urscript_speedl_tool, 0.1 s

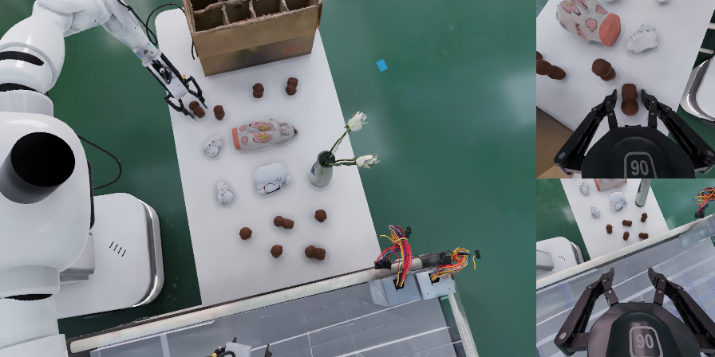R -40 993 -144, 19 85 48, 98 -12 -17, 74. L -246 1312 576, 48 78 -39, -77 17 -61, 53. Camera 1333, 0 97 24, 100 0 0

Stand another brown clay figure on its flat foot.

speedl(in_tool([0.000, 0.000, 0.000, 0.00, 0.00, 0.00]), a=5) # right
rq_move(63) # right
speedl(in_tool([0.010, 0.004, 0.004, 0.00, 0.00, 0.00]), a=5) # left
rq_move(220) # left
